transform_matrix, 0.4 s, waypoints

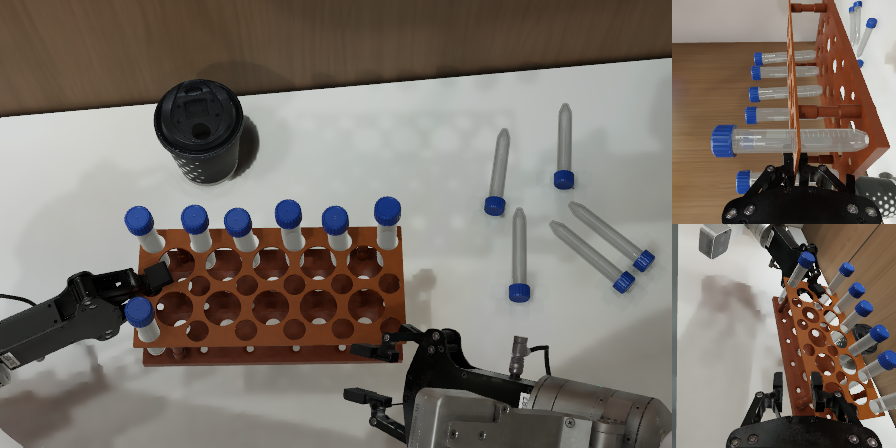R 422 -11 231, 42 79 -44, 88 -24 42, 26. L 527 150 199, 35 -94 0, 0 1 -100, 4. Camera 208 35 970, 42 -4 -91, -10 -100 0
right matrix: -0.225 0.877 0.424 0.422 0.567 -0.236 0.789 -0.011 0.792 0.418 -0.444 0.231; gripper: 0.026
left matrix: -0.936 0.002 0.353 0.527 -0.353 0.006 -0.936 0.150 -0.004 -1.000 -0.005 0.199; gripper: 0.004

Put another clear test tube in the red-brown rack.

right matrix: -0.472 0.846 0.247 0.462 0.668 0.161 0.727 -0.093 0.575 0.508 -0.641 0.218
left matrix: -0.936 0.001 0.353 0.527 -0.353 0.007 -0.936 0.150 -0.004 -1.000 -0.006 0.199; gripper: 0.000
